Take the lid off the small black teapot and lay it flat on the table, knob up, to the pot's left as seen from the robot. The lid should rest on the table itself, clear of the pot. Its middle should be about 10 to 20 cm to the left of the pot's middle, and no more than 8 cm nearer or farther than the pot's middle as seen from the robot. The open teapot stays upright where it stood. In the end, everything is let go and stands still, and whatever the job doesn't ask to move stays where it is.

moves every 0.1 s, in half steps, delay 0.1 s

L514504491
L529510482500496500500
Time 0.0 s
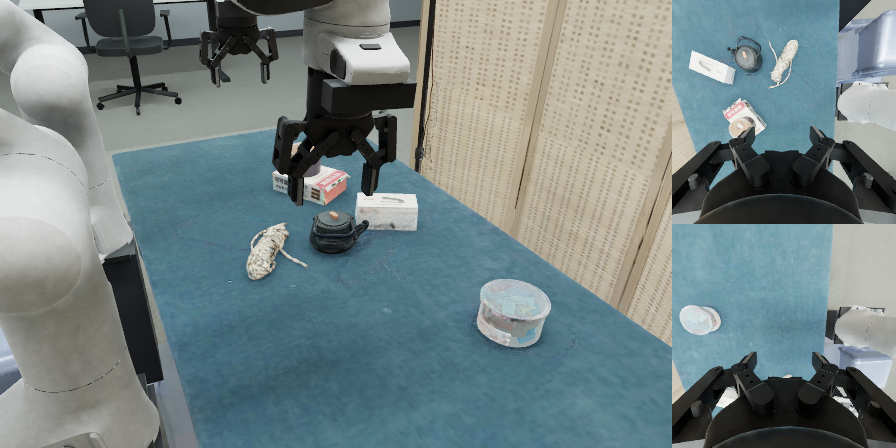C531 R500576392494600501408494461085e395487347 L455574508499600499407498464085e347488464

L566526458500492500500
L600542435500486500500
L630562415500482500492
L647580404499478503492
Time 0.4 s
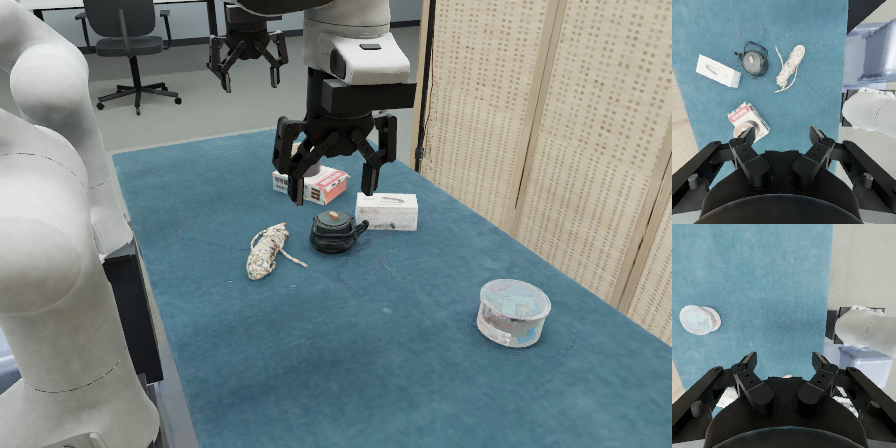C531 R500576392494600501408494461085e395487347 L462576503501600500408500461084e352486465

L651598403497474504489
L651610407497472504495
L643628413495470504491
L634642419495470504495
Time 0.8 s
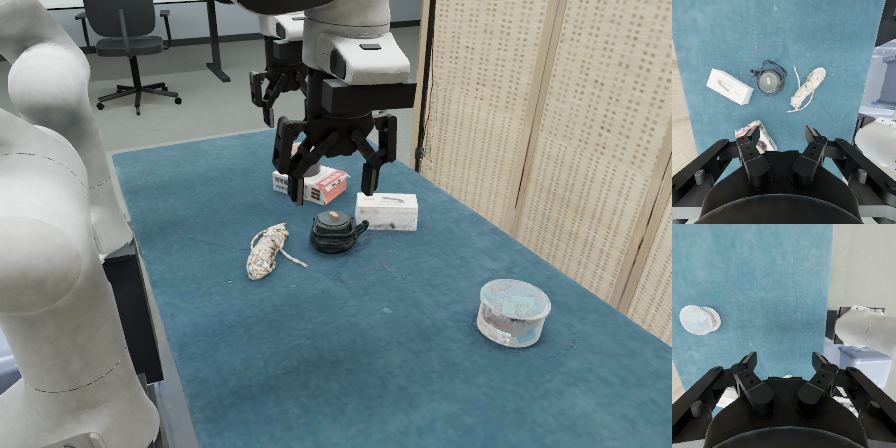C531 R500576392494600501408494461085e395487347 L482589489501600501413502451071e372481470

L614650433497472504490
L597654448499476503495
L572630464499482503495
L551602476498486501500
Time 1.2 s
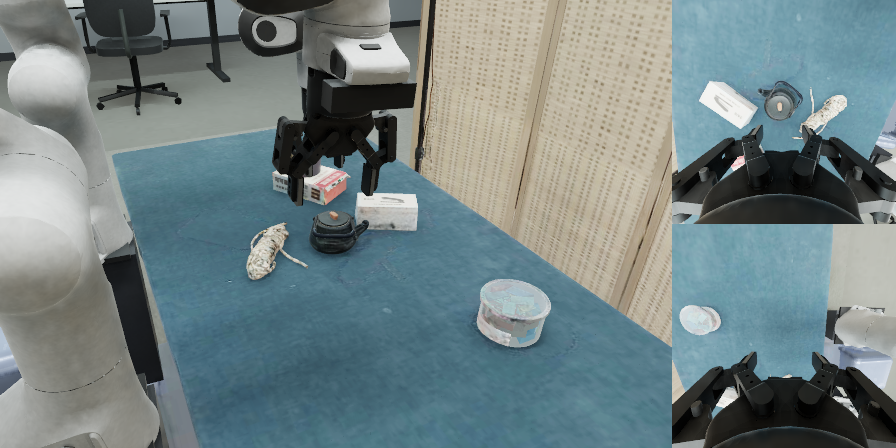C531 R500576392494600501408494461085e395487347 L497609480500600500420500440062e397481476

L533560487500492500500
L521528492
L514508496
L509498496
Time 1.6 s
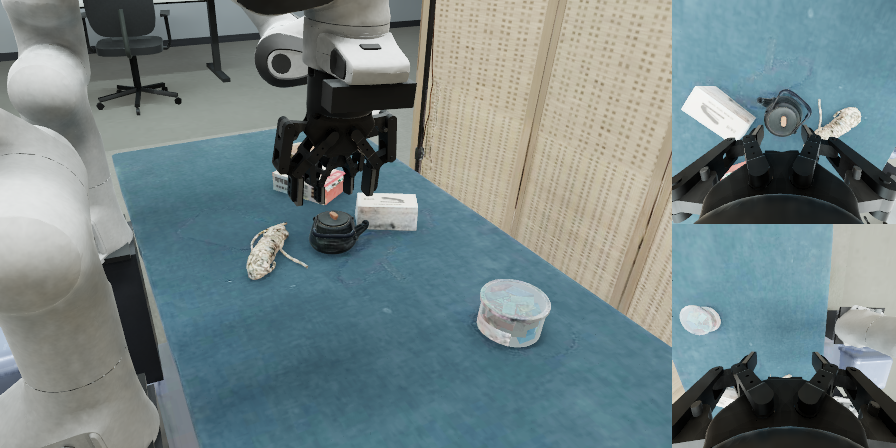C531 R500576392494600501408494461085e395487347 L501619478499600499422499437060e408485479

L507500497
L505500496
L502502495
L501502497
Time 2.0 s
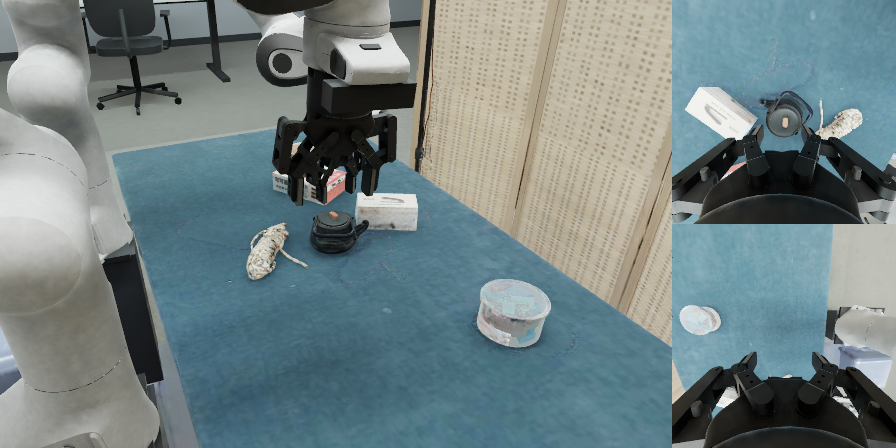C531 R500576392494600501408494461085e395487347 L502619478500600500422500437060e408485479

hold
hold
hold
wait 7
L496514502500498500489
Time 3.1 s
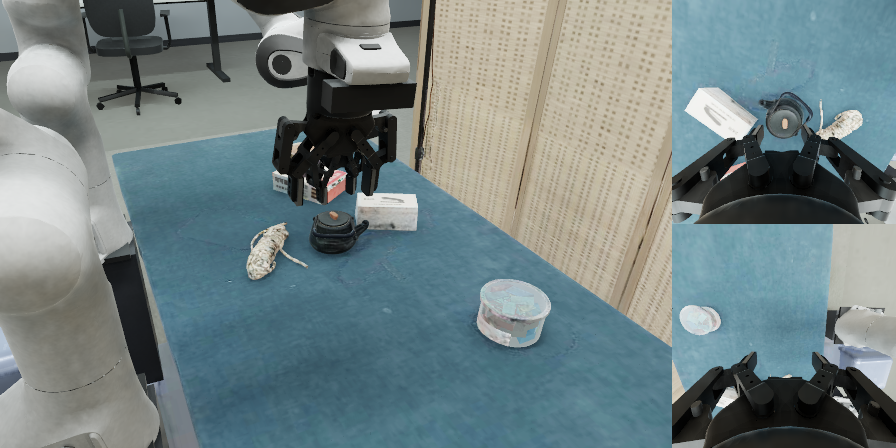C531 R500576392494600501408494461085e395487347 L502619477500600500423500437060e409485479

L492528502500498500489
L490542502498498501481
L490552502498498501490
L493546503500498500482
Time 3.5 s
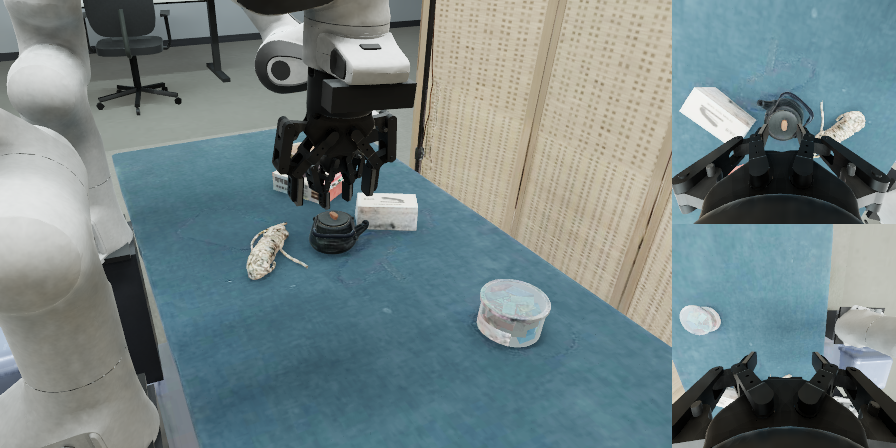C531 R500576392494600501408494461085e395487347 L501622477500600500423500436042e411486480

L495536503500498500489
L496520502500498500492
L498508501
hold
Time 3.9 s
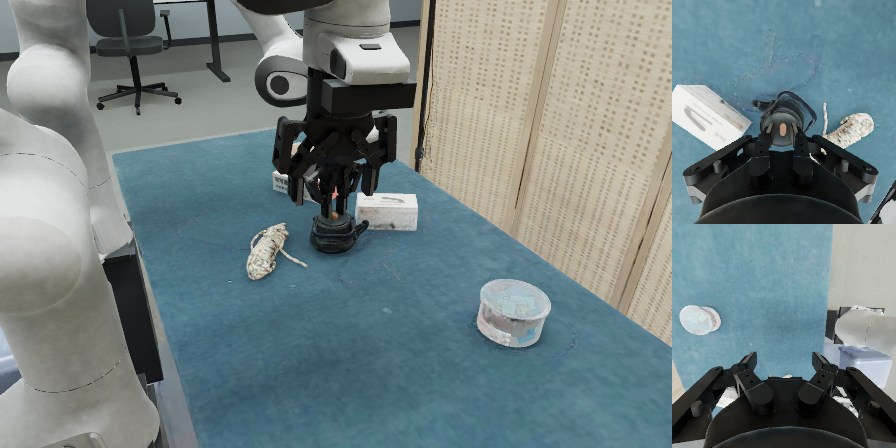C531 R500576392494600501408494461085e395487347 L501628477500600499423500436027e414487481

hold
hold
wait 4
L497498499500500500487
L499498498500500500487
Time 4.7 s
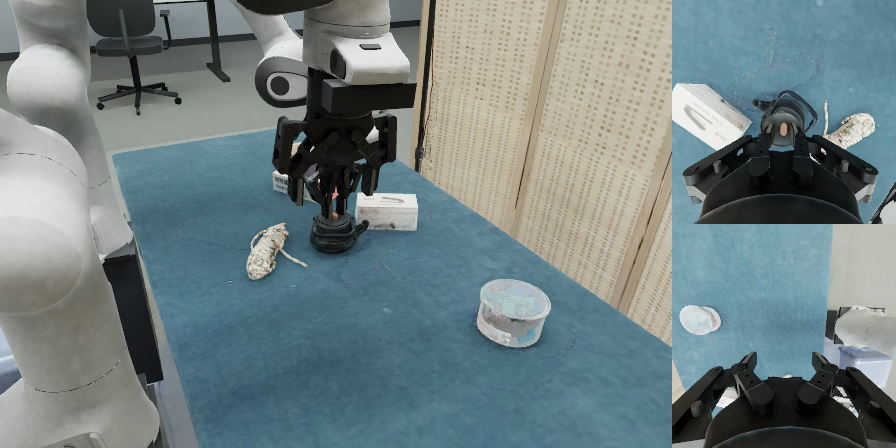C531 R500576392494600501408494461085e395487347 L501628478500600500424500435025e414488481

L497498499500500500477
L497498499500500500486
L498498501500500500487
L498498501500500500490
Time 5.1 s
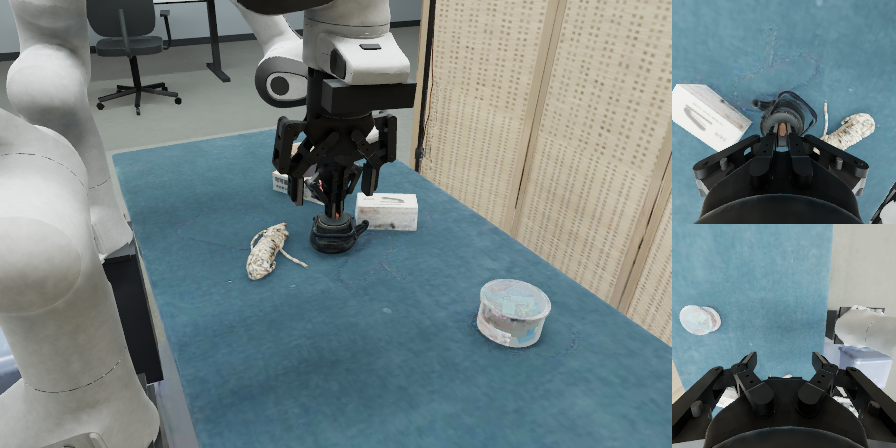C531 R500576392494600501408494461085e395487347 L501628477500600500424500435011e414487481

L498488501500500500490
L498480501500500500490
L498464501
L497448499
L495446498
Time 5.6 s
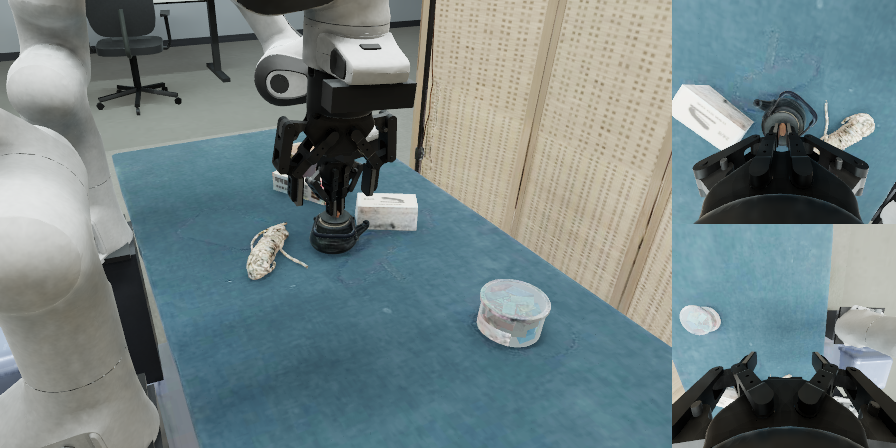C531 R500576392494600501408494461085e395487347 L501626478501600500424501435011e413487481

L492446497
L491462495
L490476493
L489488492498502505490
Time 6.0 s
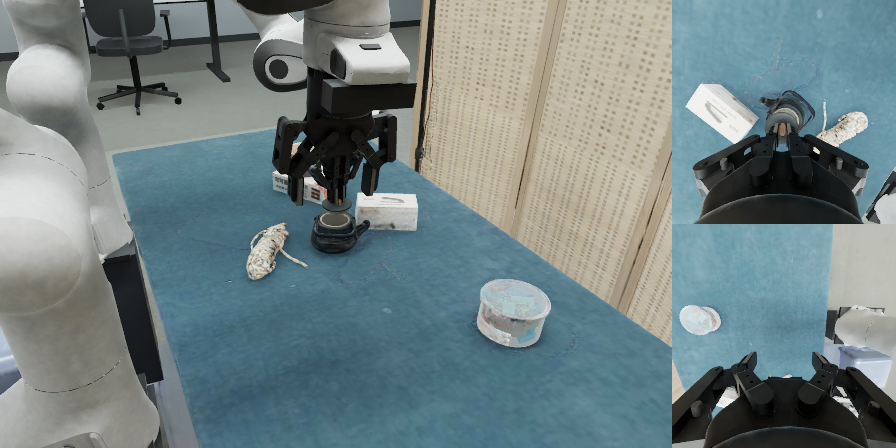C531 R500576392494600501408494461085e395487347 L502620478502600501425503434011e409485479

L489494492496504506490
L489496492496502506490
L490496493496502506490
L493494494
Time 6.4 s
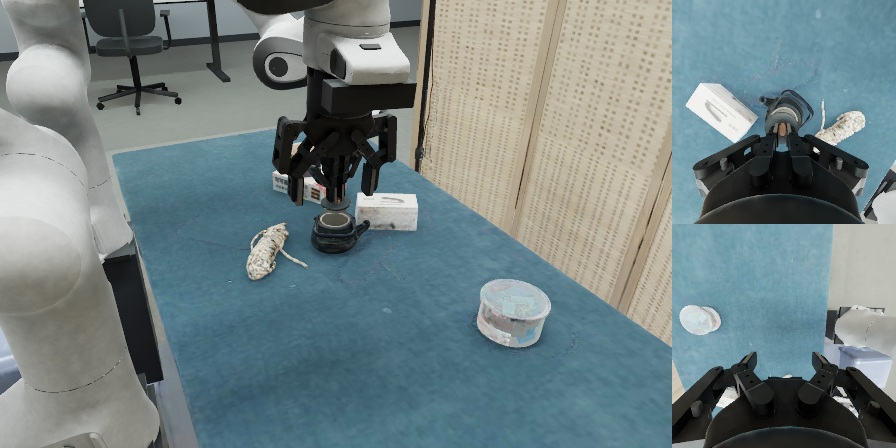C531 R500576392494600501408494461085e395487347 L501620478501600501425501434011e408485479

L497494495
L501494497
L503496501
L504498503
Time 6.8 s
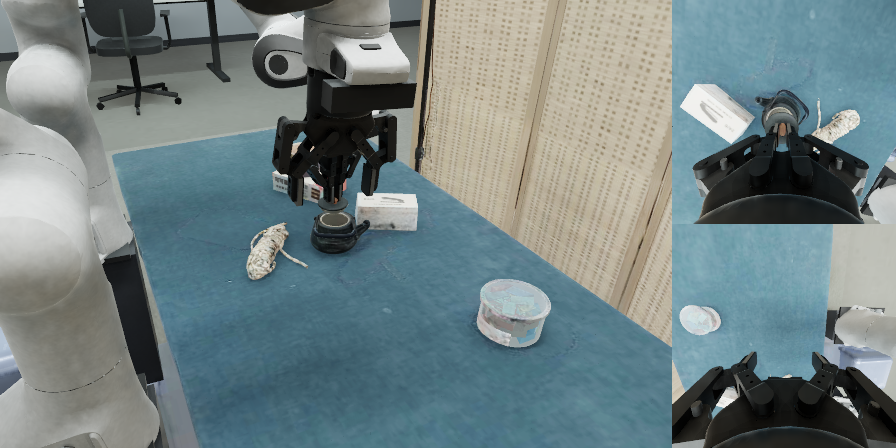C531 R500576392494600501408494461085e395487347 L500619477499600500424500435011e408485479

L504500505
L502502504
L502502504
hold
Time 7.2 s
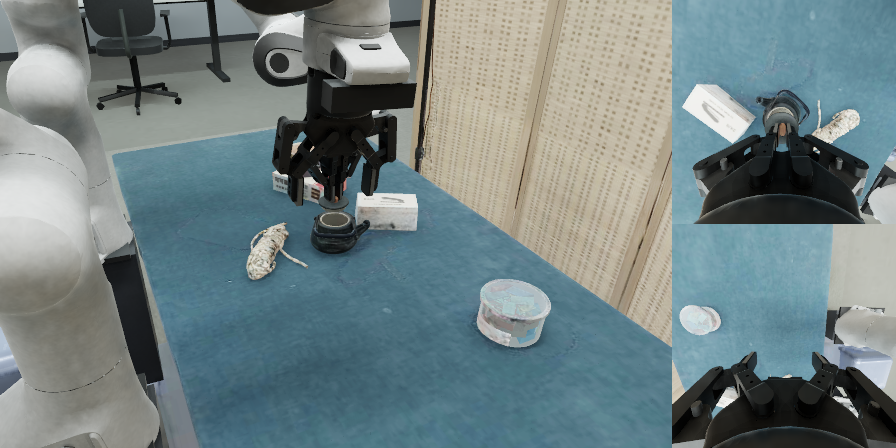C531 R500576392494600501408494461085e395487347 L500618477500600500424500435011e407485479

hold
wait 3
L494502511
L487502524
L466502556
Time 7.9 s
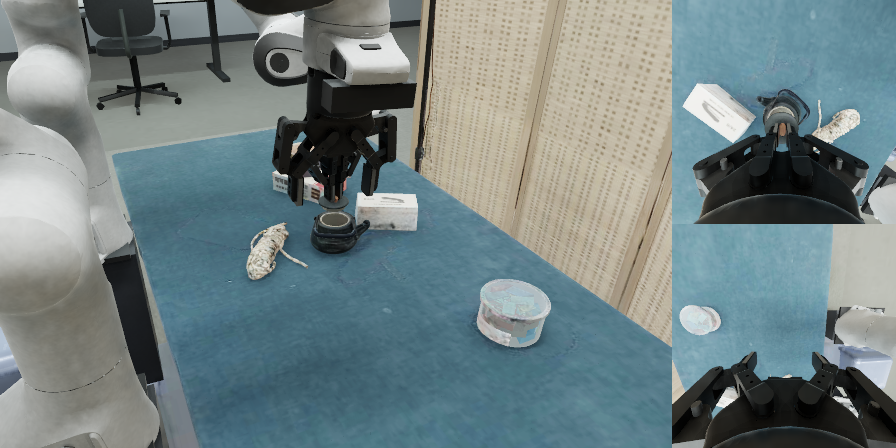C531 R500576392494600501408494461085e395487347 L500618478499600500424499435011e407484479

L447502585
L426514614
L414522631
L419552620
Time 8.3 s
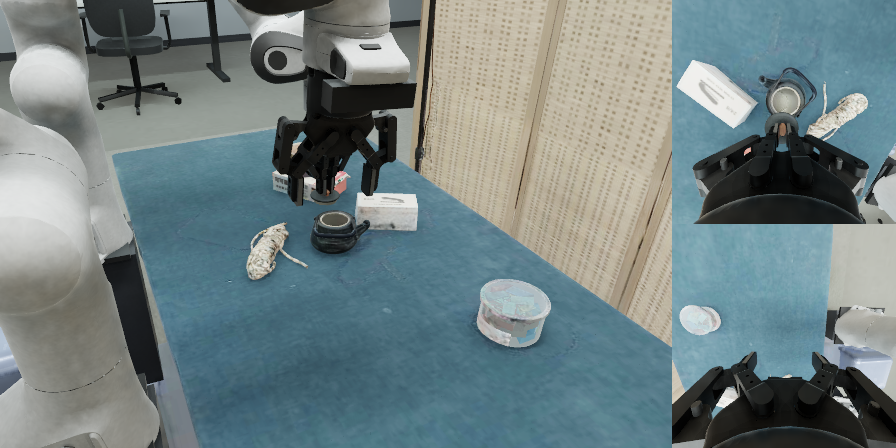C531 R500576392494600501408494461085e395487347 L495620489497600499424497435011e406484481

L428578600503500492490
L450588563501502493490
L470590534502502495490
L489576514
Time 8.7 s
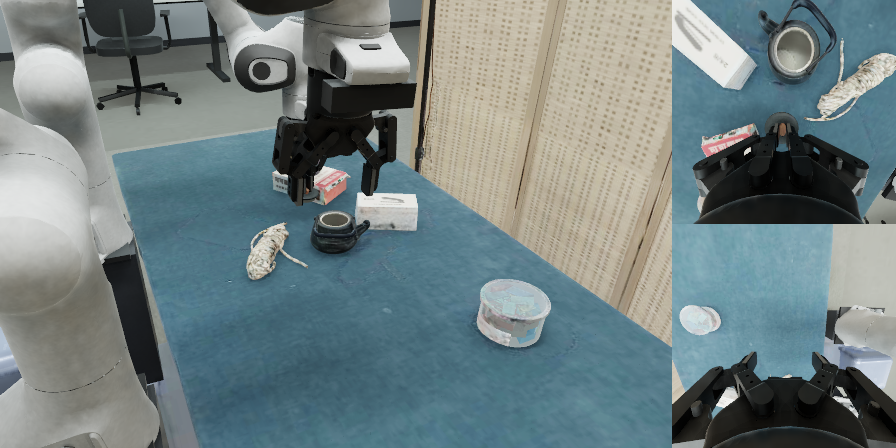C531 R500576392494600501408494461085e395487347 L484629505498600499425498434011e406485485

L501560506
L506542504505502496490
L507530506505502496490
L508518507505500496490
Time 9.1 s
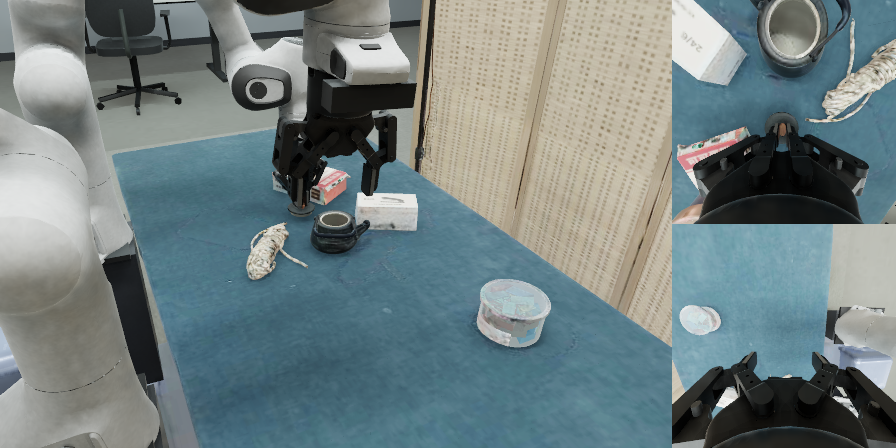C531 R500576392494600501408494461085e395487347 L482637505498600498424497436011e412487488

L510512507
L510508507505498496490
L510506507505498496490
L509508505
L507508506
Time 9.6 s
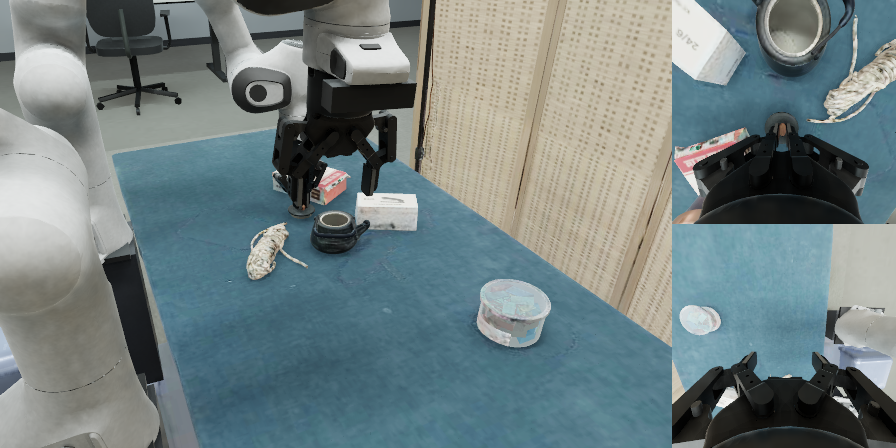C531 R500576392494600501408494461085e395487347 L483638505498600498423498436011e413488489

L505508502
L504506498
L501504497
hold
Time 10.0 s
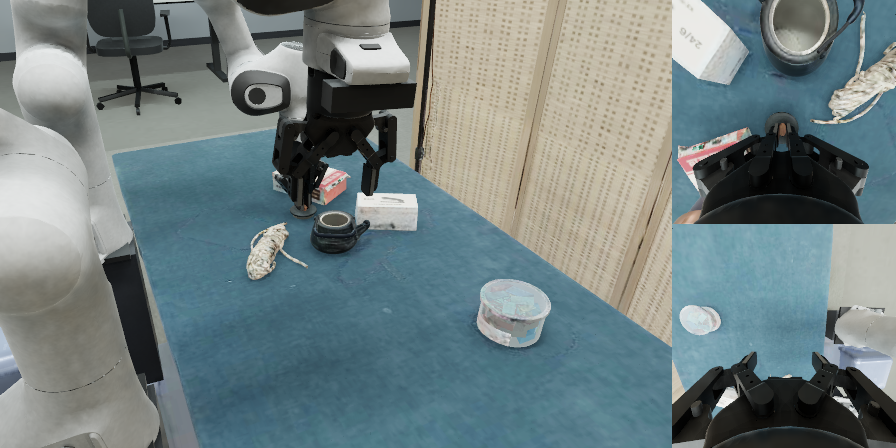C531 R500576392494600501408494461085e395487347 L484639506500600500424500435011e414488489

hold
hold
L498498501500500500514
L498496501500500500511
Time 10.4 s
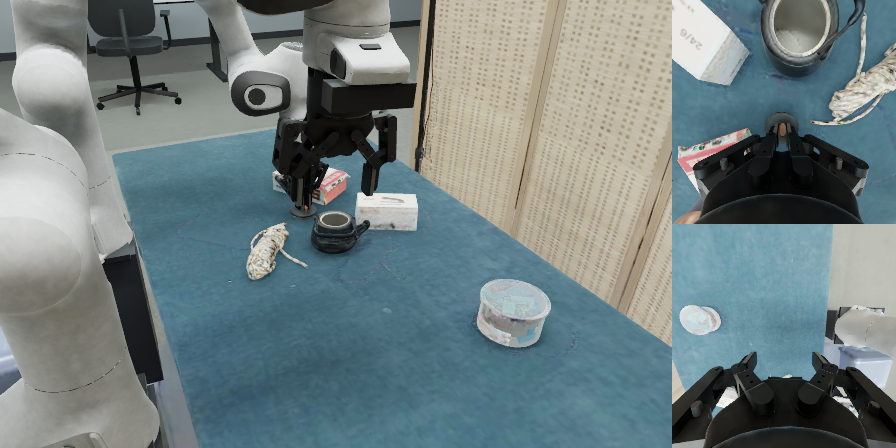C531 R500576392494600501408494461085e395487347 L484639506500600500424500435011e414488489

L498494501500500500525
L498492501500502500516
L498478501500502500528
L498466501500500500519
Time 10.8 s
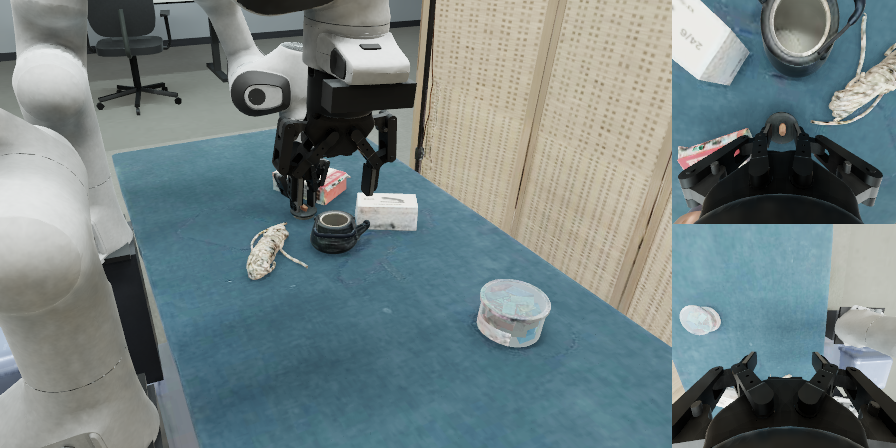C531 R500576392494600501408494461085e395487347 L484639506500600500424500435035e414488489

L498430501500500500535
L497398499498500501527
L494372496499502503532
L490356493498504501522
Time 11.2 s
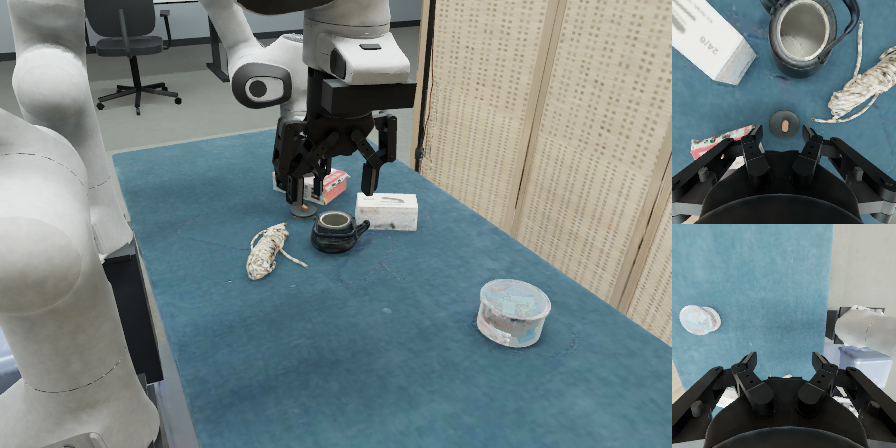C531 R500576392494600501408494461085e395487347 L485634507500600501425501434068e410486487

L487374491498504501513
L484400490
L481438489496504502500
L482466486495506503500
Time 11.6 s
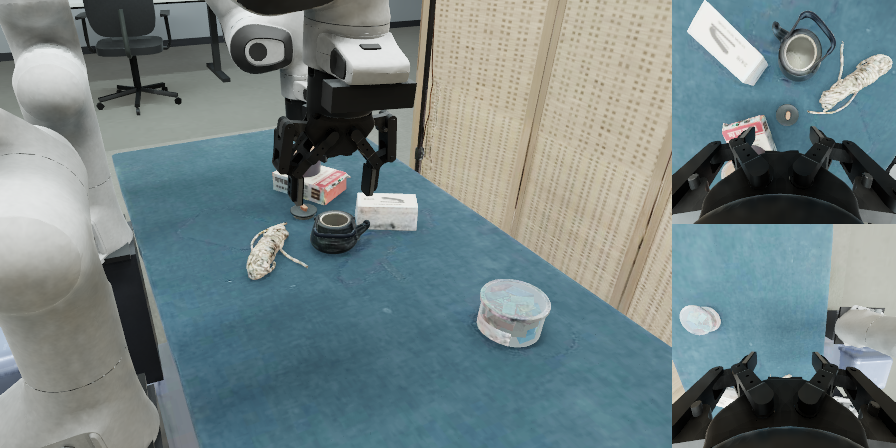C531 R500576392494600501408494461085e395487347 L486617508502600502425503434085e398482481

L482484484494506505500
L482492484494506505500
L484492485495506504500
L487490486495506503500
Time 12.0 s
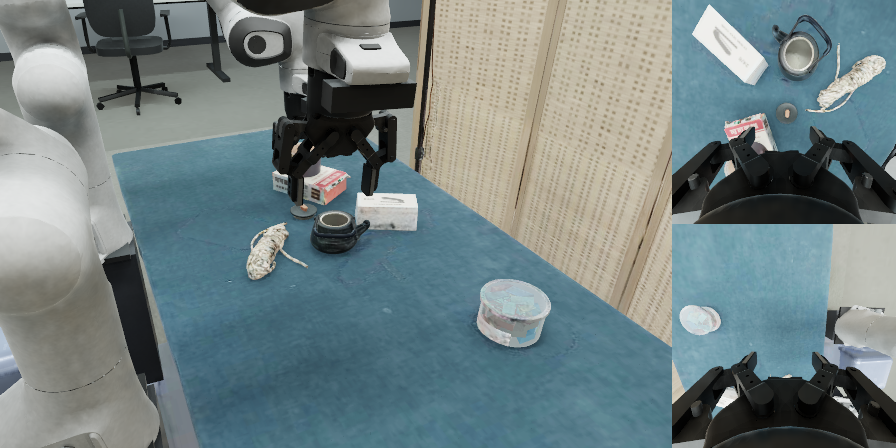C531 R500576392494600501408494461085e395487347 L485615507501600502425502434085e395481480

L489490490496504502500
L490490493
L491492500
L495494503
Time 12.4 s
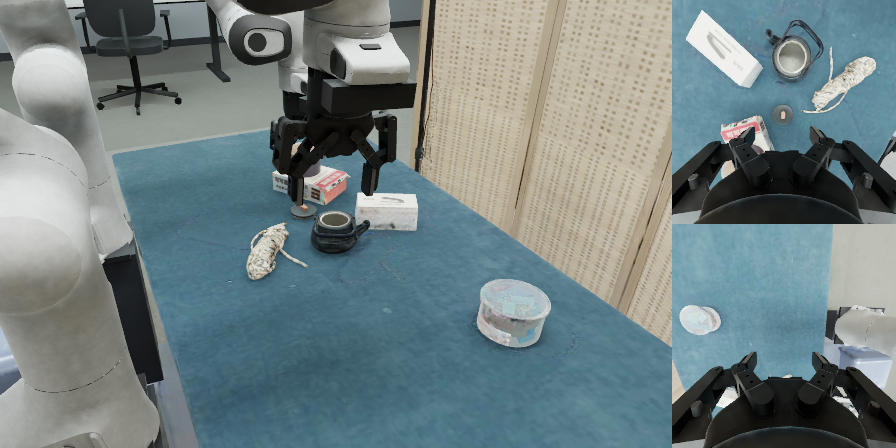C531 R500576392494600501408494461085e395487347 L484615505500600500424500435085e394481480

L495498504
L498500505
hold
hold
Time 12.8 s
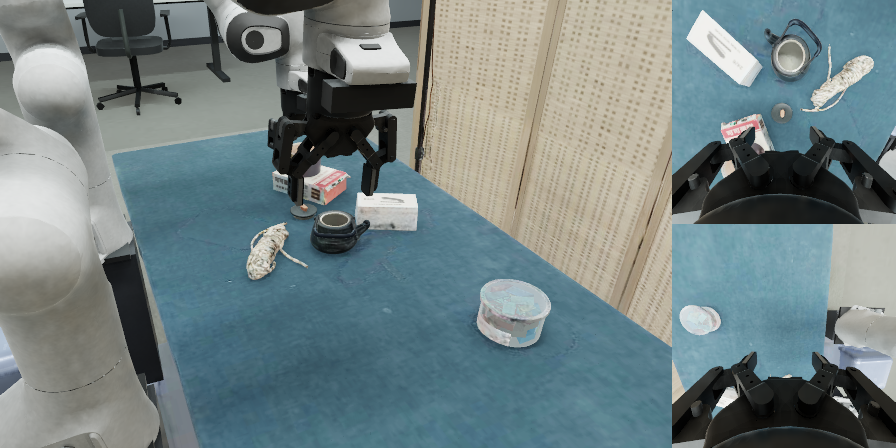C531 R500576392494600501408494461085e395487347 L483614506500600500424500435085e393481479

hold
L504502498
L504502498
hold
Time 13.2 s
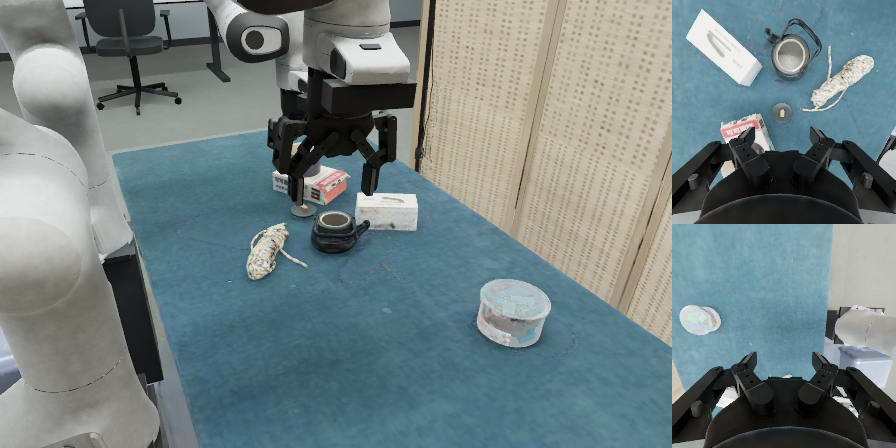C531 R500576392494600501408494461085e395487347 L483614506500600500424500435085e393481479

hold
hold
hold
hold
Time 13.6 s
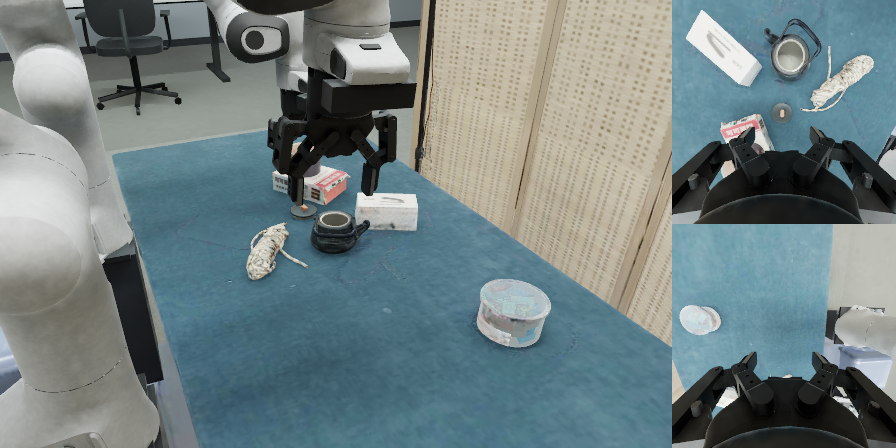C531 R500576392494600501408494461085e395487347 L483614506500600500424500436085e393481479

hold
hold
hold
hold
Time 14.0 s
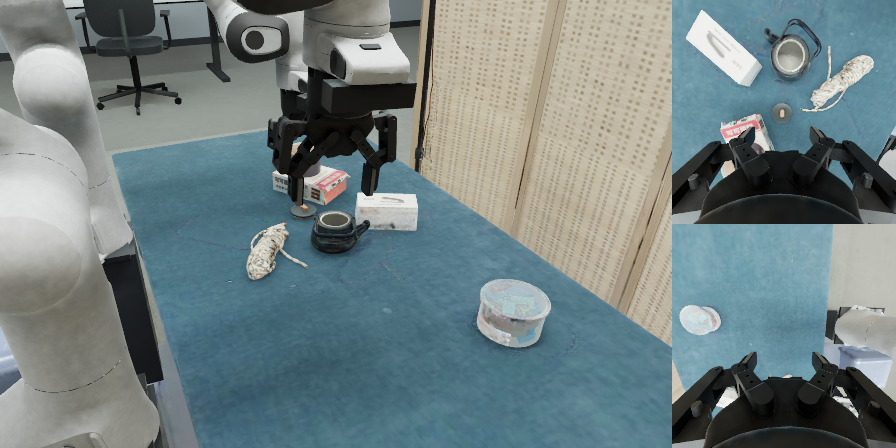C531 R500576392494600501408494461085e395487347 L483614506500600500424500436085e393481479

done
